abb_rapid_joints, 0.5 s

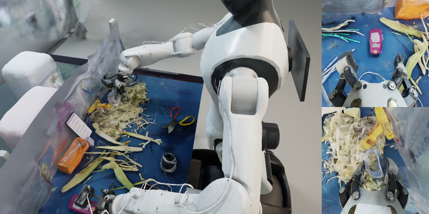R joints -27 -77 39 -34 -56 -39 35, 611 -103 71, 34 51 -79, 83 -56 0, 54. L joints 89 -18 -62 -85 17 -2 -4, 439 507 104, 76 -6 -64, -8 -100 0, 106. Camera 123 721 968, 16 -66 -73, -97 -23 0
T_ROB_R: MoveAbsJ [-27.1,-77.1,38.9,-33.6,-55.7,-39.4,35.3], vmax, fine, tool0;
T_ROB_R: g_MoveTo 53.8;
T_ROB_L: MoveAbsJ [88.8,-17.6,-61.7,-85.4,17.3,-1.7,-4.1], vmax, fine, tool0;
T_ROB_L: g_MoveTo 106.5;

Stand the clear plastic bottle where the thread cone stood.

T_ROB_R: MoveAbsJ [-27.4,-76.9,39.0,-34.4,-55.6,-38.9,35.4], vmax, fine, tool0;
T_ROB_R: g_MoveTo 28.3;
T_ROB_L: MoveAbsJ [91.6,-15.1,-62.4,-87.5,15.7,-1.2,-2.6], vmax, fine, tool0;
T_ROB_L: g_MoveTo 109.9;
